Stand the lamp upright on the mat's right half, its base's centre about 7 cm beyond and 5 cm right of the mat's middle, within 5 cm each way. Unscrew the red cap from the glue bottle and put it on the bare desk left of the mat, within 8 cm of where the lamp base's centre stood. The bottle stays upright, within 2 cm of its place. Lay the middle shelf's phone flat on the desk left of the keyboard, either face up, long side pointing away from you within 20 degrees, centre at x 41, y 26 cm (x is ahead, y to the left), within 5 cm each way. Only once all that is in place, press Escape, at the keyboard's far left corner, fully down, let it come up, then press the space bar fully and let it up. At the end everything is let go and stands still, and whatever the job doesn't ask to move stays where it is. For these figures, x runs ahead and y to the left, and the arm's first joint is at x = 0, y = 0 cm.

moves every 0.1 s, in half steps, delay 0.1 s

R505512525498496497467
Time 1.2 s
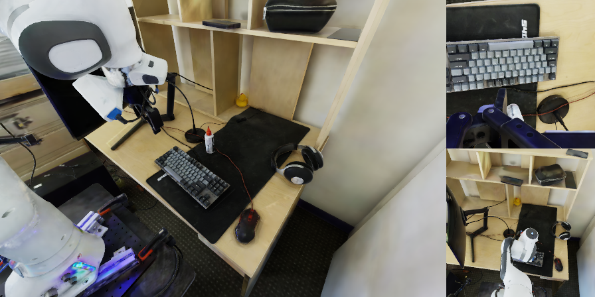C542 R436580369491596527428475565086e367493261

R511526551497490495467
R520548595496484489471
R527566630494478485482
R536580662492474482492
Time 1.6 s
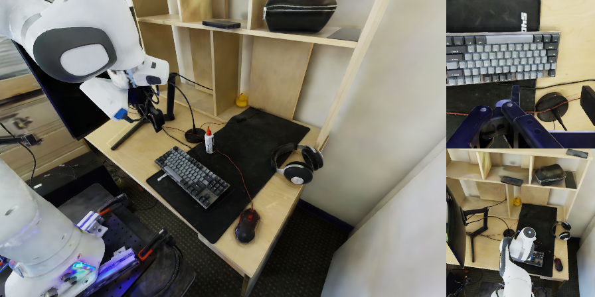C542 R437585377495596527425479562055e373489269

R544592683492472482500
R549600696493472481500
R552606701495474480500
R553610703500480477500
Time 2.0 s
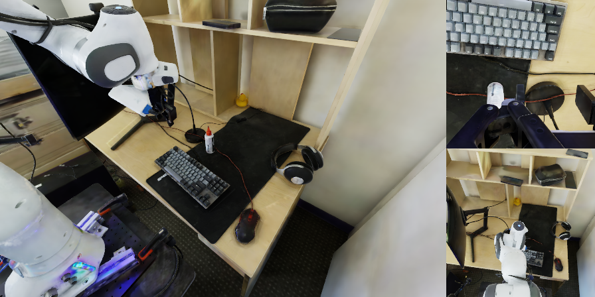C542 R442599405504597526415489552055e388483297

R553610703504482475500
R549604687508490477500
R543594674511496480500
R537574643513500483500
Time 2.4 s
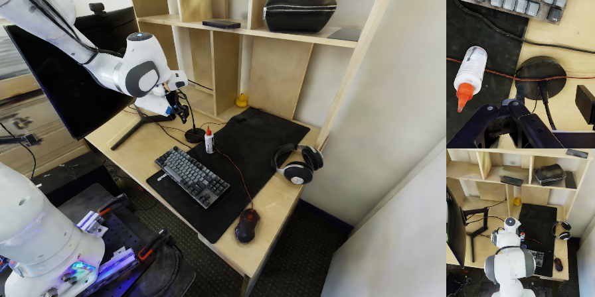C542 R447613427512595529412497547055e398486320

R532558615513502486500
R525532575508502491500
R522512545505502493500
R518496527504502495500
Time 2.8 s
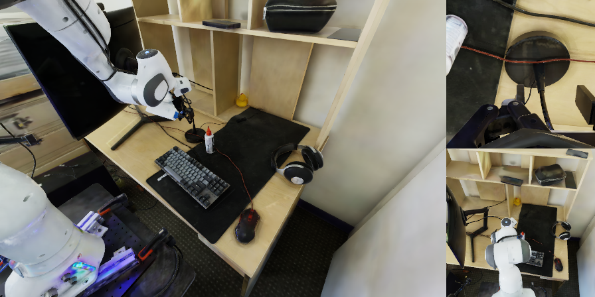C542 R449621439517593533412499547055e403492334

R515490517
R511488515
R509490511
R509492511
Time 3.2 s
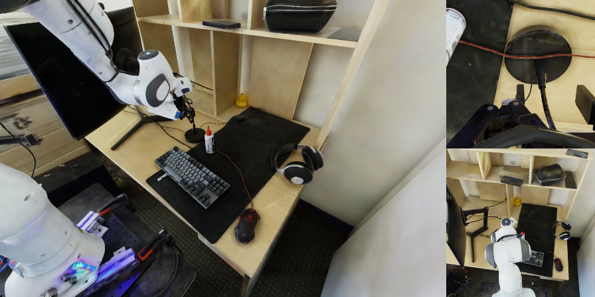C542 R450621440517592534412499547055e403492335

R508492509
R508492509
R508492509
R508492509
R508492509
R507494508
R506496506
R502500503
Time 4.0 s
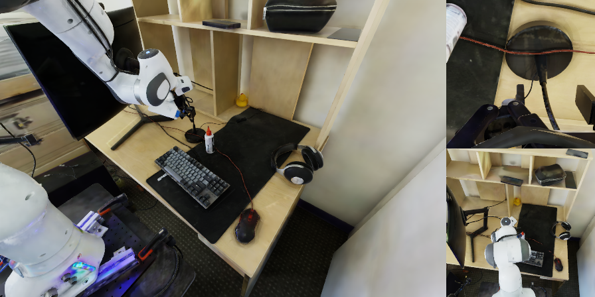C542 R451620441518592534412500547055e403492335

hold
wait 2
R507524517510500494500
R513548530522500487500
R518576543529500483500
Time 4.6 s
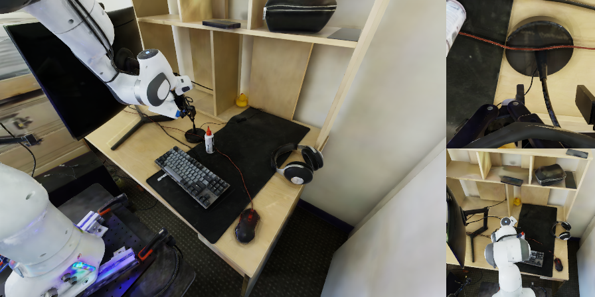C542 R452620444521590539412500547055e403495339

R517600546529500483500
R518598543521500488500
R520586542514500492500
R523552535509502495460
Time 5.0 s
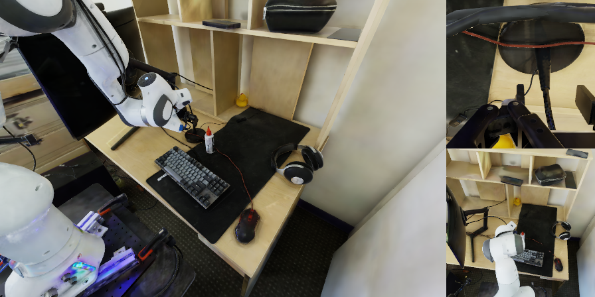C542 R453634449526583550412500547055e404503350

R521522527505502497460
R516502516503502498460
R509494508502502499460
R506494503503502501470
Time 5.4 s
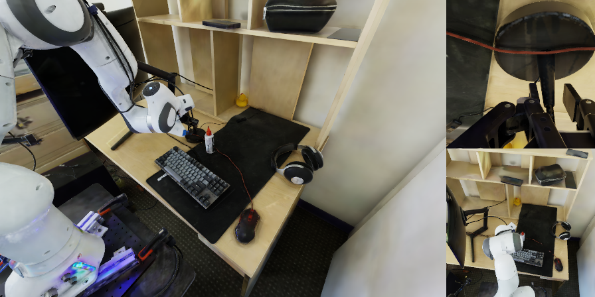C542 R455637452528581551412500547020e405508355

R506496499501502502480
R501498502501502502486
R501498502501502502486
R501498502501502502486
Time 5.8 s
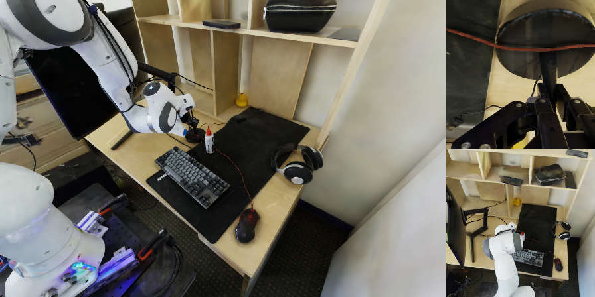C542 R456637452528581551412500547014e405508355

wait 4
R505484504
R506472506
R507462508
R508454509
R507454508
R504454507
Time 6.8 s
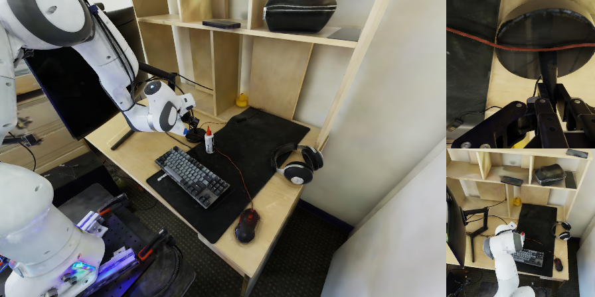C542 R456637453528582550412500548014e406508355

R503458505
R502460503
R502462503
R502462503
R502462503
R502462503
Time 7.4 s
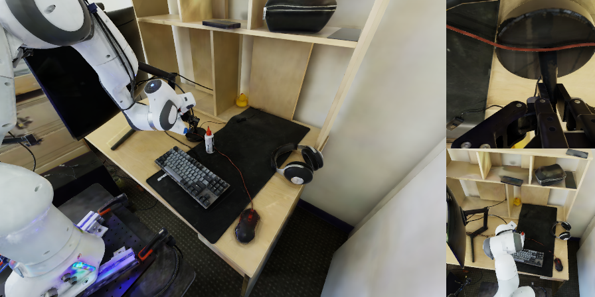C542 R457636453528582551412500548014e406507354

R501464502
R500472500
R498484497
R496496493
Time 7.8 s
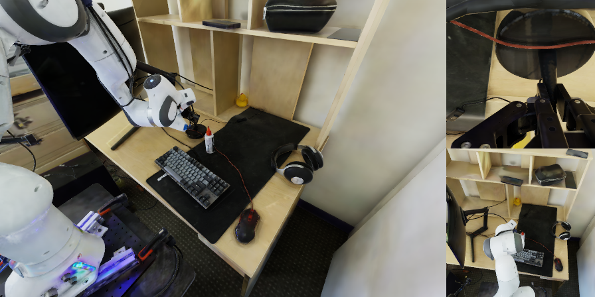C542 R457631454528581552412499548014e405506353

R497504490
R497506490
R498506492
R498504492
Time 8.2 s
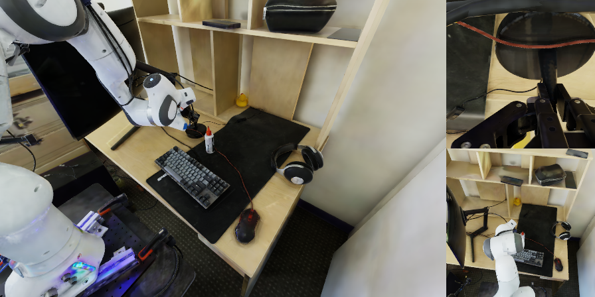C542 R457631454528581551412499548014e406505352

R498504492
R498504492
R524502493
R550500494
R593494490499496498490
R630486489500494496490
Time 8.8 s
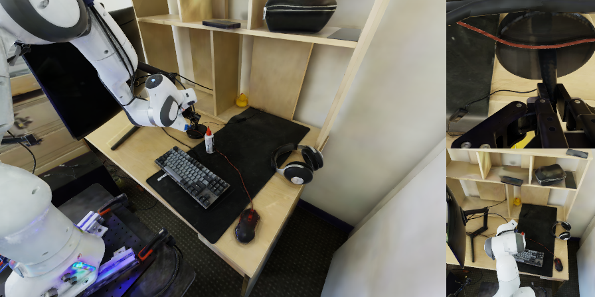C542 R461631453527582551413498549014e411505350

R656478478500494496490
R669474469500494496490
R665476457500498496490
R659478451501502497490
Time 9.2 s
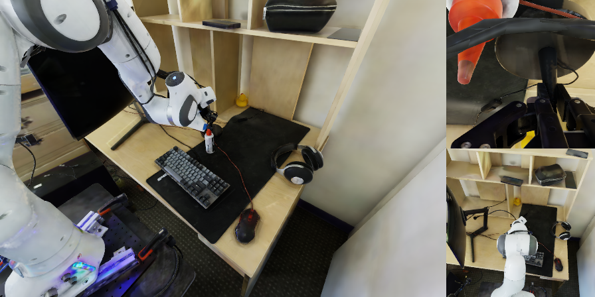C542 R488626445528581551413499550014e426506340

R650484447501510497490
R643490447502516499490
R640498446500524500490
R640502446500530500490
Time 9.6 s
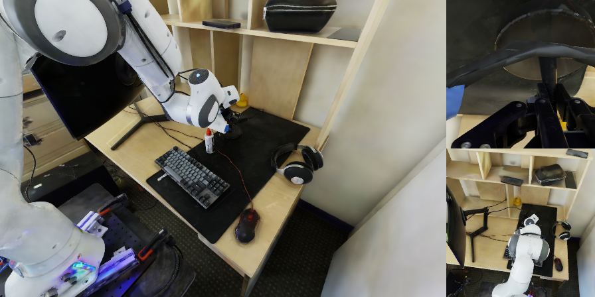C542 R511621432534581547419500559014e434506333

R635518449500530500490
R630530452503530501490
R605556466503524501490
R585578478503518501490
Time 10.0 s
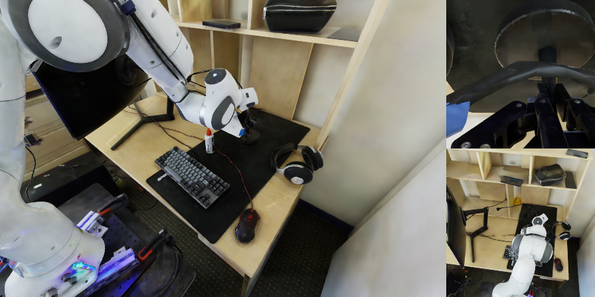C542 R526621423540581542427501568014e437508331

R555584496503512501490
R536582509504508500490
R524570518504504500490
R519562521505504497490
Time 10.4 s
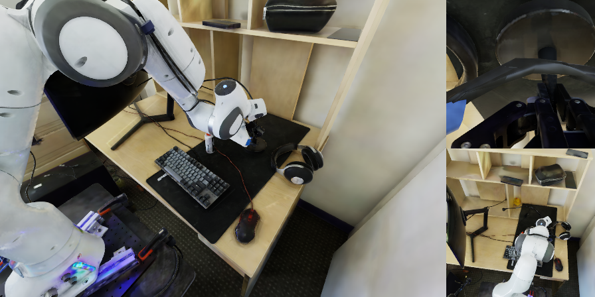C542 R532631420540583540430500571014e442513333

R518544522505502497531
R517532520505502497531
R515522517505502497530
R506532510500502500521
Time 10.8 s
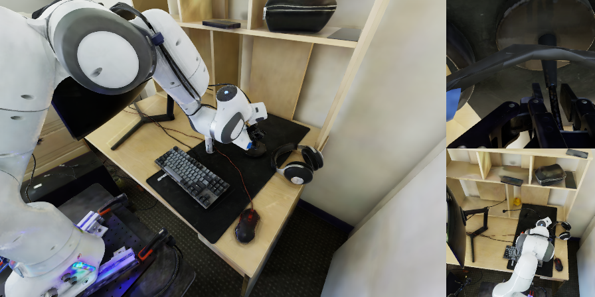C542 R534631422542581541430500571034e443516334

R499544505499502503511
R492548502
R492550502
R492550502
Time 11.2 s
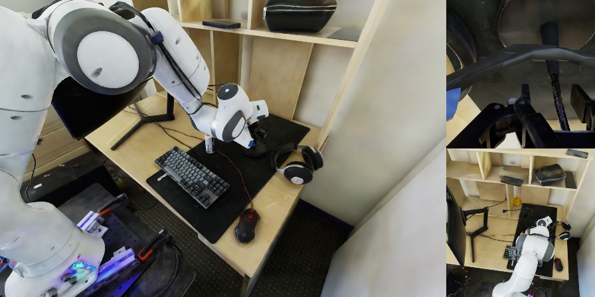C542 R535630422543580542430500571046e443516334

R492550502
R492550502
R492550502
R494546501
R498536501
R505518501
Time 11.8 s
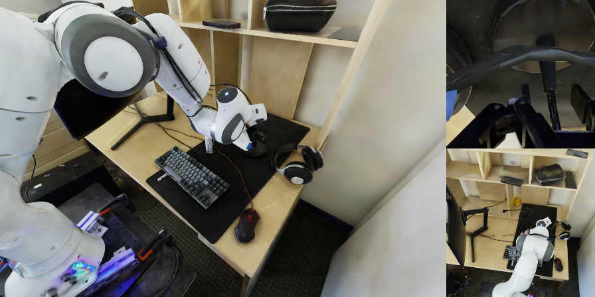C542 R533636422541582541430499571046e444518335

R507506500
R507500500
R507500500
R504500500
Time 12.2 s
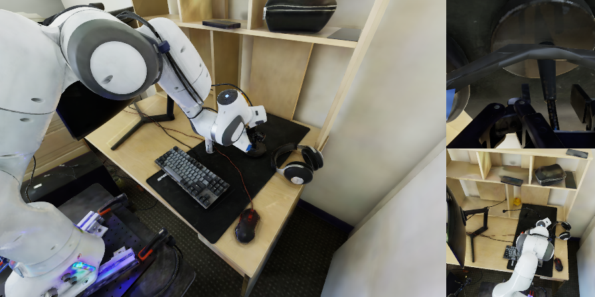C542 R533636423541582541430499572046e444519335

R504502500
R503502498
R503502498
R503502498
R503502498
R503502498
R504502500
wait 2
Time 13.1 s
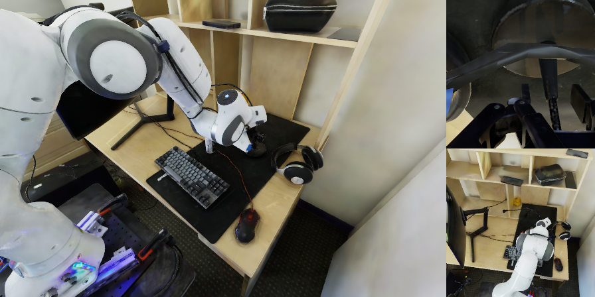C542 R534636422541581541430500572046e444519336

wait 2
R488480491
R475460480498502501500
R443428466495510507500
R412400452490518515500
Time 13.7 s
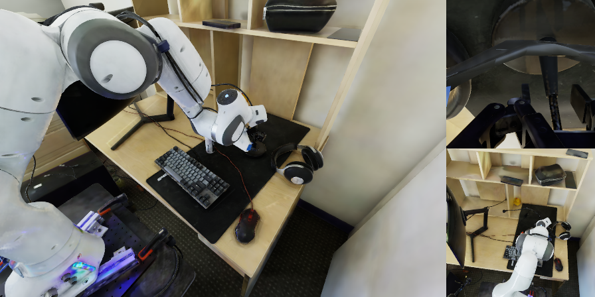C542 R533633422542581541432499573046e440514335

R368382445483530531500
R333372440478540541500
R314382446475552549500
R310398451475560552500
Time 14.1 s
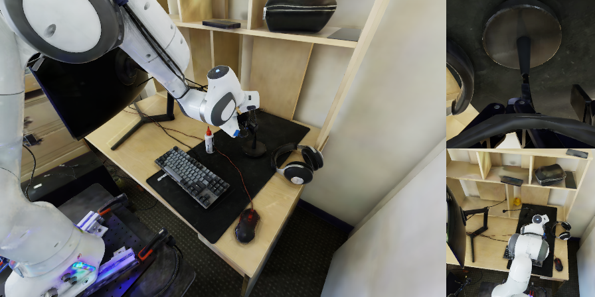C542 R518618421535589528445495584046e428503334

R318428462477566553525
R332452473479570552525
R351474483480572549521
R370484495482570545511
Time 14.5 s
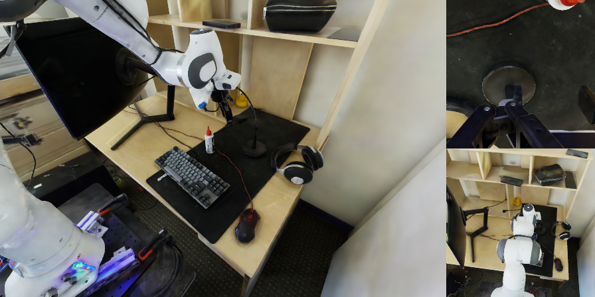C542 R493608420517598510479494598068e415494331

R399490501484560537500
R419494503486550531500
R451498499489532520500
R474502495492518514500
